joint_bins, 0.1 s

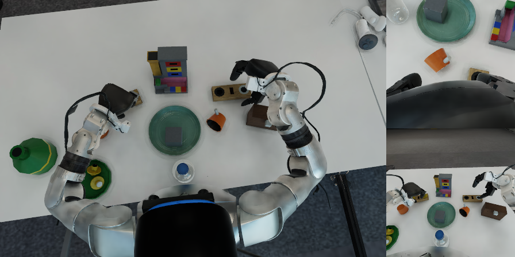R joints -35 -61 20 -10 -7 35 42, 332 -173 160, -13 56 -82, 98 21 -1, 71, tips -28 40 122, -28 126 123, -53 48 55. L joints -26 55 -30 -3 40 -7 -21, 337 171 81, 3 -2 -100, 70 -72 3, 27, tips 25 63 121, 28 106 118, 58 47 55. Camera 61 -17 725, 29 -3 -96, -10 -100 0

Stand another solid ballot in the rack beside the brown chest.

128 128 128 128 128 128 128 208 128 128 128 128 128 128 128 128 128 144 140 138 110 123 133 128 91 128 128 128 128 128 128 128 128 128
